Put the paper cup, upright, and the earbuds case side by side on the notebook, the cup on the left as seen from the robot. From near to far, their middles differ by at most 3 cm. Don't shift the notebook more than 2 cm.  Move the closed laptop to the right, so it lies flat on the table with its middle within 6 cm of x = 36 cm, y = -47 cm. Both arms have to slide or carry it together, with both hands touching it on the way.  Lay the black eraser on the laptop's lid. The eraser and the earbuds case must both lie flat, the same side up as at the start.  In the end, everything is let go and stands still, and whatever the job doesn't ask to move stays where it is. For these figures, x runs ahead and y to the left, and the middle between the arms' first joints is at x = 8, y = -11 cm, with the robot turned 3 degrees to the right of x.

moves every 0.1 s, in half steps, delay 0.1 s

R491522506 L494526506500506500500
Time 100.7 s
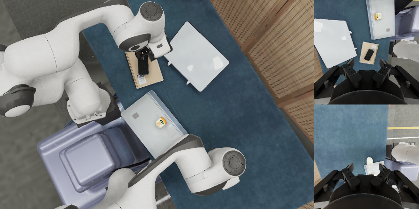C579 R550772243496600499410496457085e446684191 L495772357499600499412499452085e391684303

R485546512500502500500 L488552511500512500500
R480562516 L483572515500516500500
R483560518501504498500 L487568516501516498500
R483554518 L488560514501516498500
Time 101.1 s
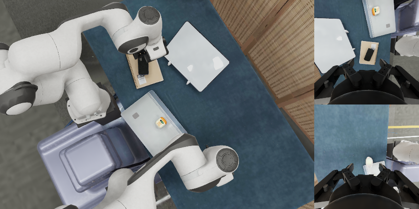C579 R547782246496600499409496458085e447684192 L492784360499600500408499461085e392683305

R482556517499502497500 L486562515501516498500
R482556517499502497500 L486566515500514500500
R482556517502504497500 L487566516500514500500
R482556517 L487564516500516500500
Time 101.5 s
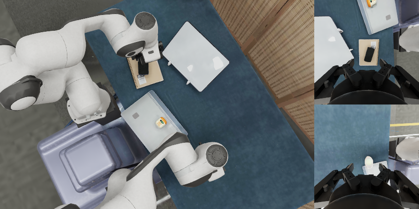C579 R543792248498600499409498460085e449683193 L489795362499600500405499470085e395682307

R483558515501502498500 L486564517501516498500
R483556518500504500500 L485564516501514498500
R483556518 L486566515500514500500
R485552516501502498500 L488560514500514500500
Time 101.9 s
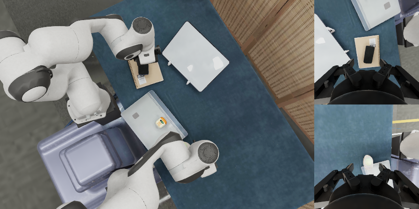C579 R539804251498600500408498462085e453681195 L486808364499600500402500481085e402679312

R487544513 L491550513501512498500
R489534510499502497500 L491538511501510498500
R494518506 L493522507
R496516507 L496518507500504500500
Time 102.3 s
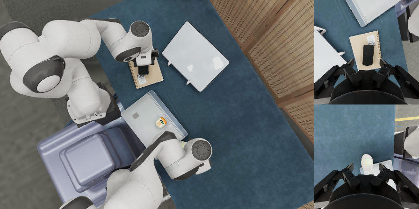C579 R537812253500600499407499463085e459679199 L484818366500600500401500489085e411677318

R496516507 L497518508500506500500
R493520507 L496522507
R494516506 L497518505500504500500
R497512505501502498500 L498514503
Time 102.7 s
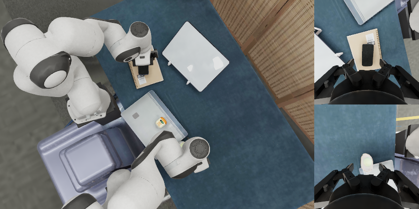C579 R536815254500600499407499463085e462678201 L483821367500600500400500492085e415677320

R497514505 L496516502500504500500
R494516506 L497518505
R495514504 L498514503
R498506503 L501506503
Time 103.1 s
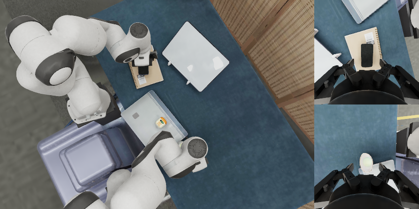C579 R535817255500600500407500463085e464678202 L482823368500600500400500494085e417677322

hold
hold
hold
R498512503511502509500 L500522500
R497526505522502517500 L500540500500502500500
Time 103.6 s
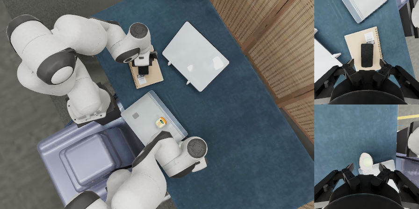C579 R534818255499600501407499464085e467677203 L482824368500600500400500494085e421677324

R499534504529500521500 L498552499
R502530504525498516500 L501544498
R500518507518498512500 L502528501
R501516506510500507500 L502522501
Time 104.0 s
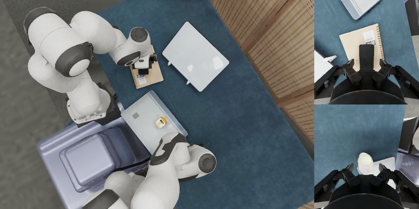C579 R534824256486597518407494463085e477677204 L482834368500600500400500495085e431678329

R501518503 L502516501
R501520503502500501500 L501514498
R501518503 L501514498
R502516501503500502500 L500514500
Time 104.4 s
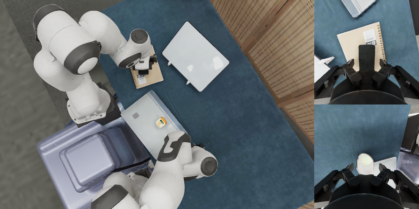C579 R534828256485597520407493463085e482677206 L482836367500600500400500495085e436679331

R502514501 L502514501
R502514501 L502512501
R502510501503500499500 L503508499
R502504501
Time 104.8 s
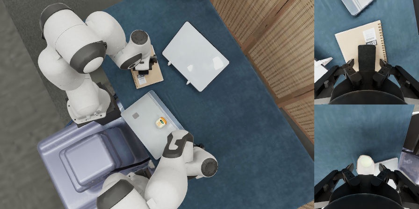C579 R534830256484596521407493463085e485677209 L482839368500600500400500495085e439679332

hold
hold
hold
hold
hold
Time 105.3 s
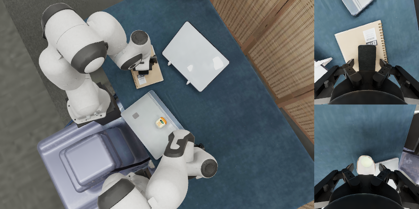C579 R534830256484596522407493463085e485677209 L482839368500600500400500495085e440680332

hold
R500500500499500502460 L500500500500500500460
R499500502499500502460 L500500500500500500460
R500500500500500500460 L500500500500500500460
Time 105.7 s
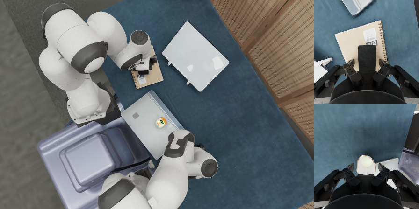C579 R534830256484596522407493463077e485677209 L482839368500600500400500495077e440680332

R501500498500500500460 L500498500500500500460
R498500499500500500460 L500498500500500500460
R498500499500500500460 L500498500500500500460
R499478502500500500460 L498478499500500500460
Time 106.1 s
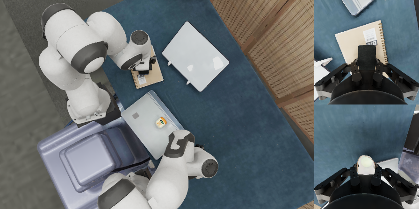C579 R534830256484596522407493463050e484677208 L482839368500600500400500495051e438679332

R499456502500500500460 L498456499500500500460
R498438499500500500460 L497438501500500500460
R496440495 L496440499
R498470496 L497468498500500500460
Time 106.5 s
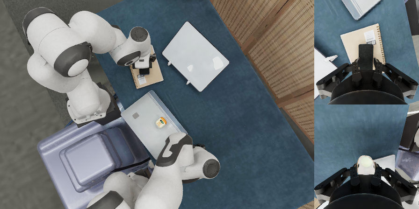C579 R534821257484596523407493463050e477677201 L482830368500600501400500495042e428677328

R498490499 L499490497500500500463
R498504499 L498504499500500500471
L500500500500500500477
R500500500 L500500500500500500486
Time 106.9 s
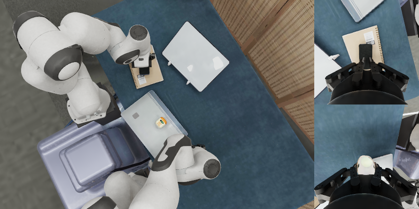C579 R534819256484596522407493463050e472677198 L482827368500600501400500495010e422677325

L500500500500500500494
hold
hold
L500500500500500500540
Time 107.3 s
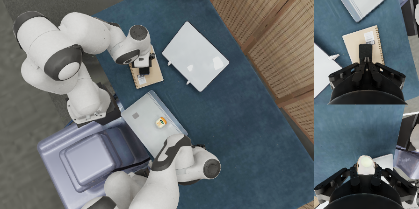C579 R534819256484596522407493463050e472677198 L482827368500600501400500495001e422677325

L500500500500500500540
L500500500500500500540
L500500500500500500540
L500500500500500500540
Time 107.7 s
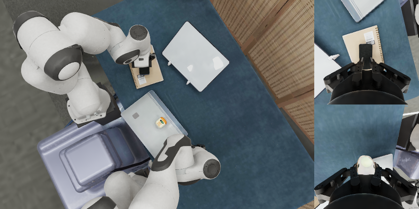C579 R534819256484596522407493463050e472677198 L482827368500600501400500495029e422677325

L500500500500500500540
L500498500500500500540
L500498500500500500540
L501516498500500500532
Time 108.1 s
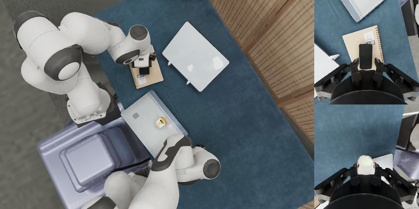C579 R534819256484596522407493463050e472677198 L482827368500600501400500495061e424677326

L503532499500500500524
L504542501500500500515
L504526501500500500507
L503514502
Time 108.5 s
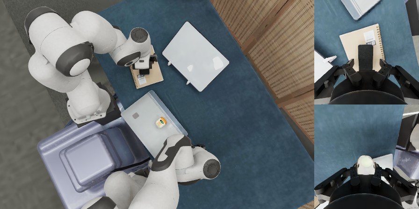C579 R534819256484596522407493463050e472677198 L482833367500600501400500495085e430678329

L502512501
L503518499
L504520501
L504516501
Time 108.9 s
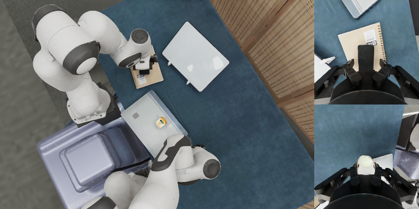C579 R534819256484596522407493463050e472677198 L483836367500600501400500495085e435678331

L502516501
L502514501
L503510502
L503504499
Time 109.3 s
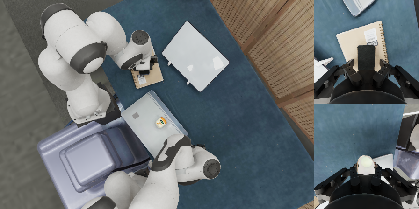C579 R534819256484596522407493463050e472677198 L483838368500600500400500495085e439680332

hold
hold
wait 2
L500500500500500500460
L500500500500500500460
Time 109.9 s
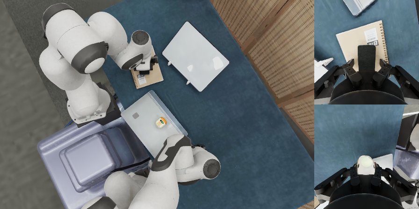C579 R534819256484596522407493463050e472677198 L483839368500600501400500495083e440680332

L500500500500500500460
L500500500500500500460
L500498500500500500460
L500498500500500500460
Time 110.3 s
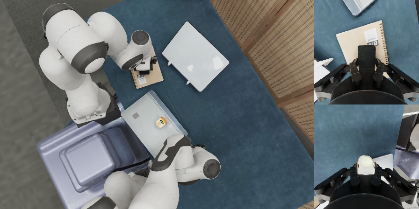C579 R534819256484596522407493463050e472677198 L483839368500600501400500495051e439679332

L500478500500500500460
L500456500500500500460
L499438502500500500460
L494440501
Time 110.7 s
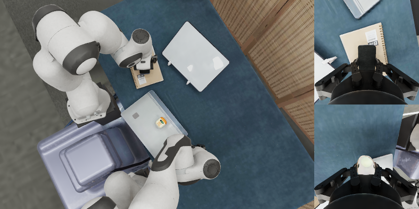C579 R534819256484596522407493463050e472677198 L484831368500600501400500495051e431678329

L494470501
L498490499
L498504499
hold
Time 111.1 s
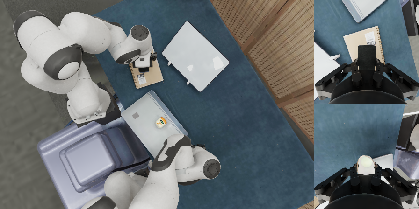C579 R534819256484596522407493463050e472677198 L483827367500600500400500495051e423677326

hold
hold
R504500498497500498490 L511502476500492500490
R511500495495500497490 L522502452500482500490
R513500492492500495490 L529504430500480500490
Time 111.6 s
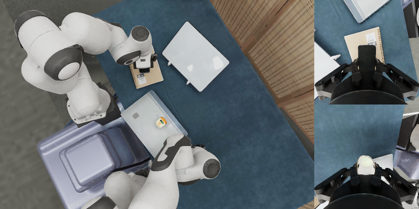C579 R534819256485597521407493463050e472677198 L484828365500600501400500490051e423677325

R513500492492500495490 L527502434500480500490
R514502493492500495490 L523500436498480499490
R514502493493500496490 L523500436498478499490
R514502493491500496490 L522500433500478500490
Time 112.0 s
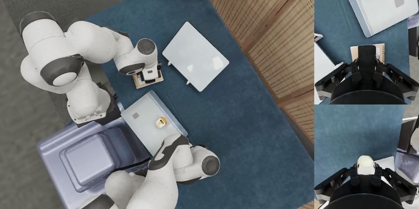C579 R537819255488598517407495463050e471677200 L490828352500600500403500476051e424677323

R513502494491500496490 L521502435500480500490
R513500494492498495490 L522502433500480500490
R514502493493498496490 L519504434500480500490
R514502490492500495490 L515504433500480500490
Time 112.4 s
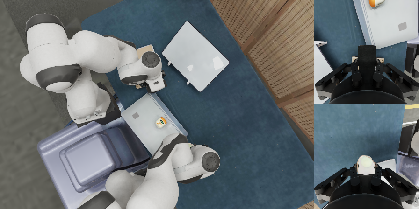C579 R539819253492599511407496463050e472677202 L494829338500600500408500461051e425677320

R514502493492500495490 L515504433500478500490
R514500493492500495490 L509502432500478500490
R513500494492500495490 L506504432500480500490
R509502497495500497490 L503502459500488500490
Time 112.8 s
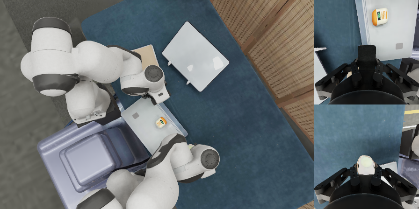C579 R542819252496600506407498463050e471677203 L496829323499600500416500446051e427677317

R507502497495500497490 L503506466500490500490
R508502496 L502508468500488500490
R511500495495500497490 L502510456500488500490
R507500497 L501506472498492499490
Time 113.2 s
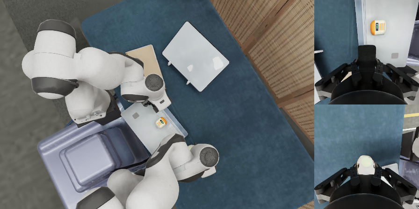C579 R543819251498600504407499463050e471677204 L497830317499600501420500440051e429677316

R507502497 L501512491
R504502498496500499490 L501518496
R507502497 L501522496
R506500499 L503518495
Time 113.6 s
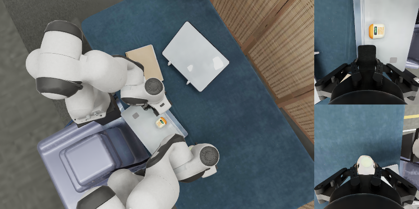C579 R544819250499600501407499463050e472677205 L497834314500600500421500438051e433677315

R504500498498500499490 L502514497
R504502498 L499516497
L502514497
R503502499498500499490 L502512497500498500490
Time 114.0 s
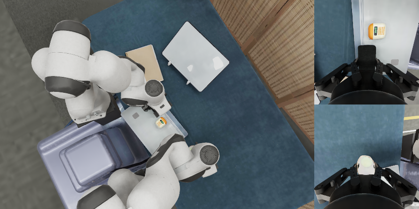C579 R544819250499600501407500463050e472677205 L497836313500600500421500438051e438678316

L503506499
hold
hold
hold
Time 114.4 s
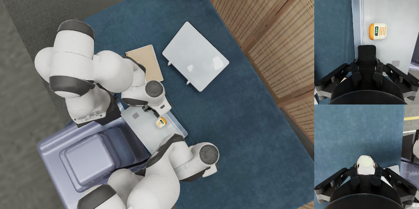C579 R545819250500600500407500463050e472677205 L497837313500600500422500437051e440679316

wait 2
L500500500500500500534
L500500500500500500534
L501474498500500500534
L501450496500500500527
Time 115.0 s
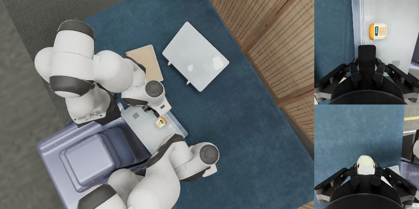C579 R545819250500600500407500463050e472677206 L497837313500600500422500437062e438678316

L506442476500500500519
L509458458502500501511
L516484443
L521490442
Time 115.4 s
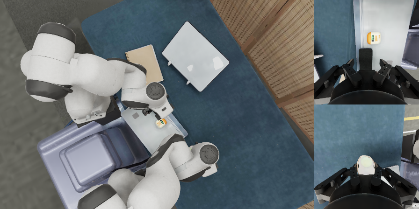C579 R545819250500600500407500463050e472677206 L500827307500600501422501438085e427677313

L519494445
L516496453
L512494463
L506496480
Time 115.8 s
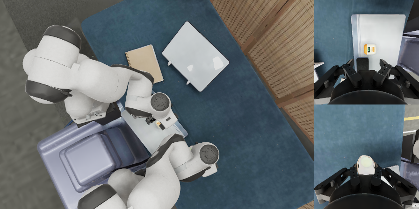C579 R545819250500600500407500463050e472677206 L503826297500600501422501438085e428677312

L504498483
L504500483
L507498478
L505498482
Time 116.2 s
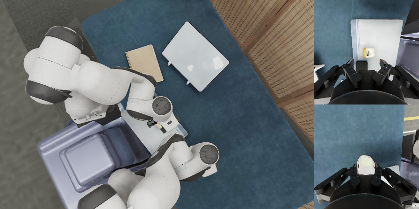C579 R545819250500600500407500463050e472677206 L504825294500600501422501438085e429677311

L504498486
L503500485
L504500483
L502500487
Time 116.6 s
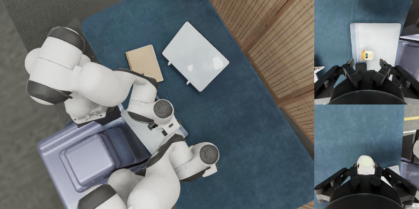C579 R545819250500600500407500463050e472677206 L506825291500600501422500437085e430677311

L500500493
hold
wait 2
L499522497500498500492
L498538499500498500492
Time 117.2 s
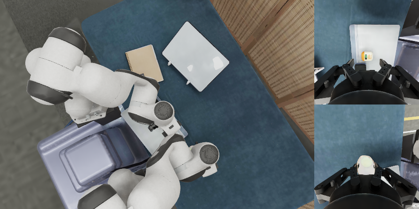C579 R545819250500600500407500463050e472677206 L505825290500600501422500437083e433678311

L500546500498500499495
L503524502
L503514502
L500516500
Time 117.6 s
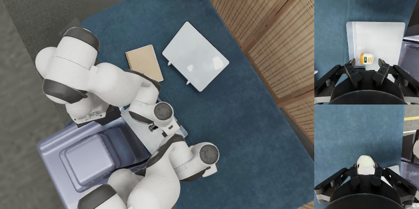C579 R545819250500600500407500463050e472677206 L505832290500600500422500437077e441679312

L500522500
L502520501
L503514502
L502514501
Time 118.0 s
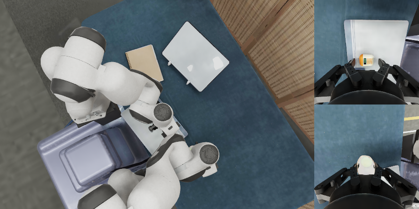C579 R545819250500600500407500463050e472677206 L505835290500600500422500437077e445680313

L502516501
L502512501
L503504499
L501500498
